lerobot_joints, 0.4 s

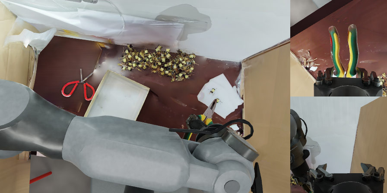R joints 24 -73 -142 135 14 39 14, 200 -304 280, 98 -8 -18, -8 -100 -1, 89. L joints 1 -90 71 -98 52 -22 77, 288 -197 110, 20 -19 -96, 58 81 -4, 61. Camera 300 -12 717, 12 -2 -99, -1 -100 2
{"right_j1.pos": 23.9, "right_j2.pos": -72.8, "right_j3.pos": -141.5, "right_j4.pos": 135.4, "right_j5.pos": 13.9, "right_j6.pos": 39.2, "right_j7.pos": 14.0, "right_grip.pos": 100, "left_j1.pos": 0.8, "left_j2.pos": -90.2, "left_j3.pos": 70.8, "left_j4.pos": -98.1, "left_j5.pos": 51.7, "left_j6.pos": -21.6, "left_j7.pos": 76.6, "left_grip.pos": 68}

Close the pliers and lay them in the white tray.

{"right_j1.pos": 23.9, "right_j2.pos": -72.8, "right_j3.pos": -141.5, "right_j4.pos": 135.4, "right_j5.pos": 13.9, "right_j6.pos": 39.2, "right_j7.pos": 14.0, "right_grip.pos": 100, "left_j1.pos": -10.4, "left_j2.pos": -84.7, "left_j3.pos": 82.7, "left_j4.pos": -104.0, "left_j5.pos": 54.4, "left_j6.pos": -18.3, "left_j7.pos": 64.4, "left_grip.pos": 23}
